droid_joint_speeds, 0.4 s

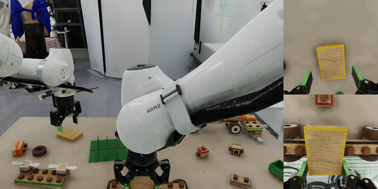R joints 7 -3 43 -134 5 130 49, 317 -29 69, 0 0 -100, 0 -100 0, 64. L joints -9 37 -1 -79 2 115 -70, 708 289 43, 0 0 -100, 87 -49 0, 81. Camera -138 -20 528, 93 -1 -36, -1 -100 0

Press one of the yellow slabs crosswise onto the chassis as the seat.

[0.00, 0.00, 0.00, 0.00, 0.01, -0.01, 0.00, 0.00, 0.00, 0.00, 0.00, 0.00, 0.00, 0.00, 0.00, 0.00]
